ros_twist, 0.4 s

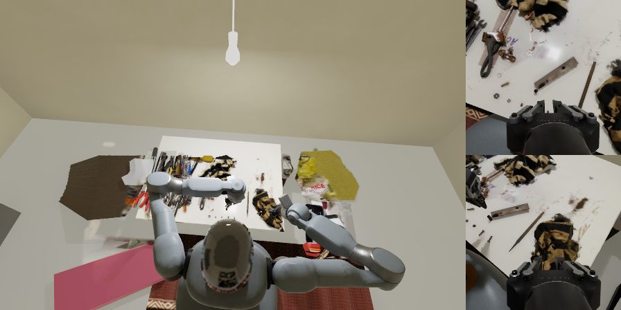R 376 -210 135, 40 30 -87, 59 -81 0, 24. L 391 12 114, 13 5 -99, 34 -94 -1, 16. Camera -120 -14 1376, 56 3 -83, 8 -100 1

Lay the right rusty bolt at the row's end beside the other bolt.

finished: true
